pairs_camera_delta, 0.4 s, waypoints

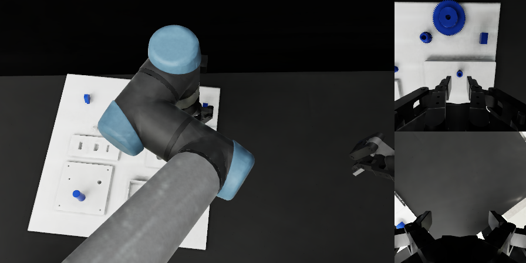R 271 82 545, 2 34 94, 77 59 -24, 85. L -34 -17 822, -1 36 93, 99 10 -3, 25. Camera 848, 0 -36 -93

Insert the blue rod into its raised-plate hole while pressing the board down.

R: position x=+0 y=+0 z=+0 | L: position x=-2 y=-1 z=-2 rotation rx=+0.2 ry=+0.2 rz=+0.0 grip=+1
